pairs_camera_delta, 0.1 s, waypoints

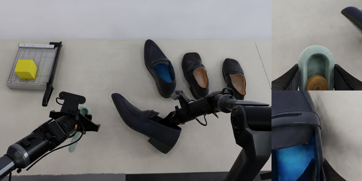R 108 127 856, -81 39 44, 47 -2 88, 6. L -186 89 758, 12 -10 99, 96 28 -9, 42. Camera 859, 4 -47 -88

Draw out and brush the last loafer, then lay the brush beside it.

R: position x=+1 y=+0 z=+0 rotation rx=-0.1 ry=+0.2 rz=+0.2 grip=-6 | L: position x=-8 y=+4 z=-6 rotation rx=+0.6 ry=+2.3 rz=-1.1 grip=-42
